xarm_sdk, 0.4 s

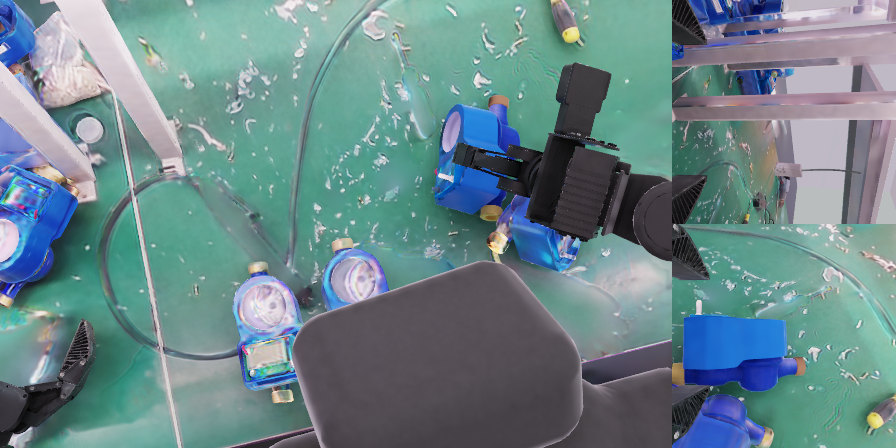R 343 -226 153, 45 10 -89, -37 -88 -29, 91. L 295 337 237, 84 -53 -7, -54 -84 -1, 108. Camera 68 56 1176, 23 -6 -97, -24 -97 0
right.set_servo_cartesian([342.6, -225.6, 152.9, -161.7, -21.0, -29.7])
right.set_gripper_position(717)
left.set_servo_cartesian([294.7, 336.6, 237.0, -170.8, -85.9, -41.6])
left.set_gripper_position(849)

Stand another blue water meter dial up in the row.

right.set_servo_cartesian([344.7, -227.5, 148.5, -161.9, -21.7, -29.6])
left.set_gripper_position(850)
